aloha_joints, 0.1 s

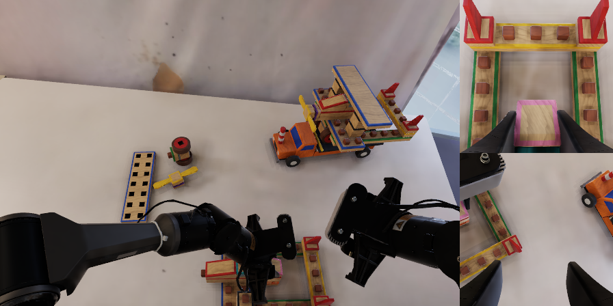R joints 11 61 -52 18 56 -72, 249 -200 248, 48 31 -82, 86 -34 37, 49. L joints -55 107 -68 -27 30 47, 212 -95 92, 8 -49 -87, -99 -15 0, 31. Camera 2 -36 733, 60 8 -79, 13 -99 0
[-0.967, 1.864, -1.184, -0.473, 0.516, 0.814, 0.31, 0.196, 1.060, -0.914, 0.321, 0.977, -1.253, 0.49]

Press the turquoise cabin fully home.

[-0.974, 1.925, -1.179, -0.452, 0.531, 0.797, 0.00, 0.196, 1.060, -0.914, 0.321, 0.977, -1.253, 0.50]
